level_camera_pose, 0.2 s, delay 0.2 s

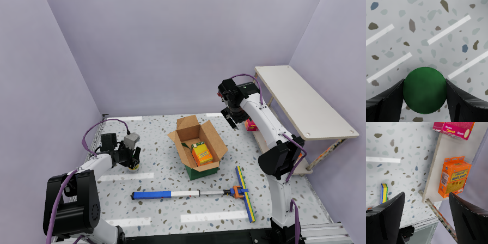R 284 578 536, 37 84 40, 82 -50 28, 66. L -254 749 444, 33 73 60, 89 -2 -46, 60. Camera 812, 0 73 69, 100 0 0
R571644384537584540582450528066 L436687361533573560589498454060

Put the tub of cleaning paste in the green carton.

R571645384 L438679368536555576590500457019
